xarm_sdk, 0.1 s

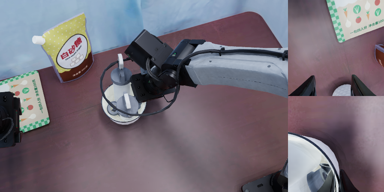R 340 -66 61, 28 25 -93, 4 -97 -25, 7. L 317 231 163, 24 -7 -97, 94 -23 24, 41. Camera 49 37 710, 39 -14 -91, -34 -94 0
right.set_servo_cartesian([340.3, -65.6, 60.6, -165.0, -16.2, -1.7])
right.set_gripper_position(62)
left.set_servo_cartesian([317.1, 230.6, 163.4, 165.8, 0.4, 76.1])
left.set_gripper_position(351)

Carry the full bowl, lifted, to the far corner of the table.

right.set_servo_cartesian([341.8, -65.1, 93.1, -164.7, -16.3, -1.4])
right.set_gripper_position(0)
left.set_servo_cartesian([317.1, 230.7, 163.5, 165.8, 0.4, 76.1])
left.set_gripper_position(344)
